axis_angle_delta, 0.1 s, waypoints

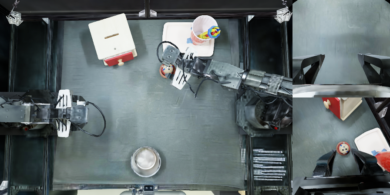R 177 -89 90, 23 48 -85, 90 -44 -1, 50. L 2 229 136, 0 -43 -90, -100 1 0, 61. Camera 3 -6 849, 8 1 -100, 0 -100 -1

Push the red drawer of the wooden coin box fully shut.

right position: -4.7 -5.4 5.1; rotation: 0.27 -0.19 -0.95 12.5; gripper: 5.1
left position: 0.0 0.0 -0.1; rotation: 0.53 0.50 0.68 0.1; gripper: 6.3
